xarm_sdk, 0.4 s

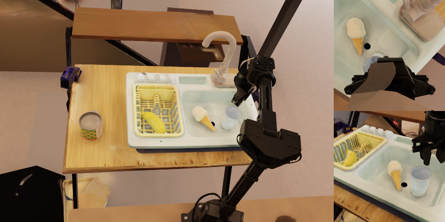R 319 -86 102, 8 2 -100, 70 -71 4, 23. Camera -219 237 752, 59 -13 -80, -3 -99 14
arm.set_servo_cartesian([318.7, -86.4, 102.3, 177.4, -3.9, 45.0])
arm.set_gripper_position(380)

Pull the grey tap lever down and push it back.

arm.set_servo_cartesian([338.0, -60.9, 115.7, 163.1, -12.6, 42.0])
arm.set_gripper_position(389)
